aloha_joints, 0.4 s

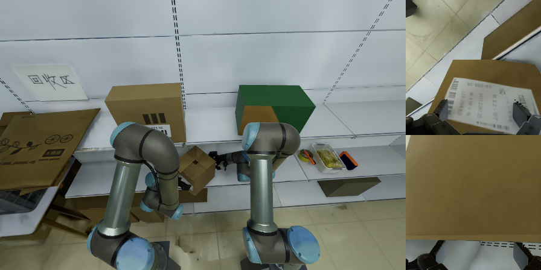R joints 84 -38 119 -192 -37 40, 572 -11 134, 29 78 -56, 42 42 80, 88. L joints 63 -47 147 -223 -107 12, 418 154 134, 32 -48 -82, 71 70 -13, 87. Camera -90 67 1123, 69 -4 -72, -7 -100 -1
[1.100, -0.812, 2.561, -3.886, -1.867, 0.206, 1.00, 1.472, -0.666, 2.085, -3.350, -0.647, 0.703, 1.00]

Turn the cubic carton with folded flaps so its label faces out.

[1.033, -0.795, 2.575, -3.947, -1.816, 0.114, 0.99, 1.456, -0.683, 2.076, -3.256, -0.628, 0.616, 1.00]
